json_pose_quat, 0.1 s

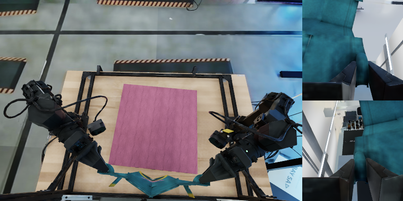R -290 -102 562, -51 86 1, -4 -1 -100, 12. L -270 141 559, -63 -77 0, 3 -3 100, 12. Camera -304 27 1034, 43 0 -90, 2 -100 0
{"right": {"position": [-0.290, -0.102, 0.562], "rotation": [0.681, -0.682, -0.171, 0.202], "gripper": 0.012}, "left": {"position": [-0.270, 0.141, 0.559], "rotation": [0.660, 0.672, -0.224, -0.252], "gripper": 0.012}}

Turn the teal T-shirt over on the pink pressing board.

{"right": {"position": [-0.296, -0.101, 0.574], "rotation": [0.686, -0.676, -0.157, 0.216], "gripper": 0.000}, "left": {"position": [-0.275, 0.143, 0.572], "rotation": [0.664, 0.665, -0.211, -0.267], "gripper": 0.000}}
